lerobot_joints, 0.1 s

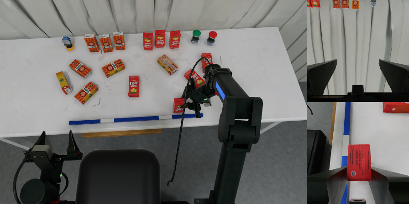R joints -3 133 93 -55 -36 82, 415 -175 76, -3 58 -81, 100 5 0, 28. L joints 2 0 0 -1 0 -1, 244 256 253, 100 2 -2, -2 100 -4, 84. Camera 61 -48 927, 39 -1 -92, -2 -100 0
{"right_j1.pos": -3.2, "right_j2.pos": 133.5, "right_j3.pos": 93.2, "right_j4.pos": -54.5, "right_j5.pos": -35.5, "right_j6.pos": 81.6, "right_grip.pos": 33, "left_j1.pos": 2.5, "left_j2.pos": 0.5, "left_j3.pos": -0.2, "left_j4.pos": -0.8, "left_j5.pos": 0.5, "left_j6.pos": -1.1, "left_grip.pos": 100}

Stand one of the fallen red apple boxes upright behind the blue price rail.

{"right_j1.pos": -3.4, "right_j2.pos": 133.3, "right_j3.pos": 93.5, "right_j4.pos": -55.2, "right_j5.pos": -36.7, "right_j6.pos": 81.4, "right_grip.pos": 14, "left_j1.pos": 2.5, "left_j2.pos": 0.5, "left_j3.pos": -0.2, "left_j4.pos": -0.8, "left_j5.pos": 0.5, "left_j6.pos": -1.1, "left_grip.pos": 100}
